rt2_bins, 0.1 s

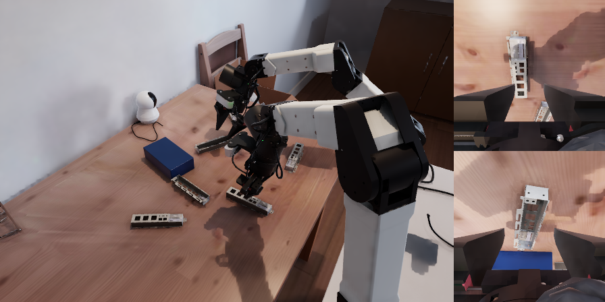R 543 -113 50, 23 44 -87, -93 35 -7, 58. L 323 98 79, 24 1 -97, -1 100 1, 41. Camera 92 581 628, 42 -66 -62, -85 -53 0

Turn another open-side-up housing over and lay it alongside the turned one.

0 128 128 127 129 129 126 86 128 128 128 128 128 128 136
